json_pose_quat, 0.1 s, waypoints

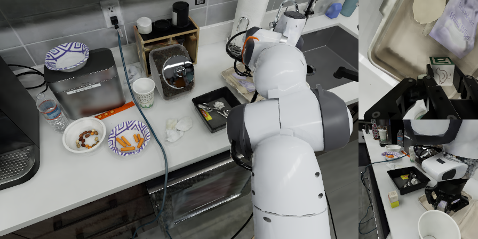R 426 -635 30, 0 0 -100, 37 -93 0, 30. Camera 165 112 759, 43 -41 -80, -68 -73 0
{"arm": {"position": [0.426, -0.635, 0.030], "rotation": [0.001, 0.982, 0.188, 0.000], "gripper": 0.030}}

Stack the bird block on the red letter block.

{"arm": {"position": [0.426, -0.635, 0.060], "rotation": [-0.004, 0.982, 0.186, 0.000], "gripper": 0.000}}
